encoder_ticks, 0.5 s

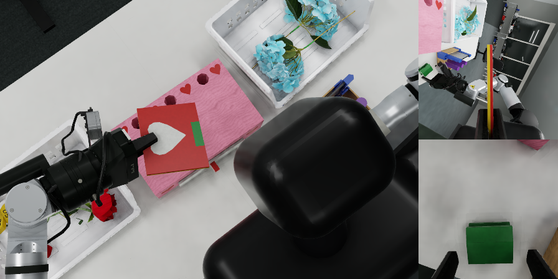R joints -31 -52 81 -118 -7 66 -23, 118 -164 43, 16 7 -98, 43 -90 0, 80. L joints -36 67 -21 -105 138 63 65, 313 103 407, -8 -95 -29, 25 -30 92, 5. Camera 104 121 1354, 15 -11 -98, -60 -80 0
1691,1453,2971,703,1970,2794,1789,80,1637,2814,1814,854,3616,2759,2793,5

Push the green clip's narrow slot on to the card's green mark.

1694,1490,2977,788,1977,2744,1786,76,1637,2814,1814,854,3616,2759,2793,0
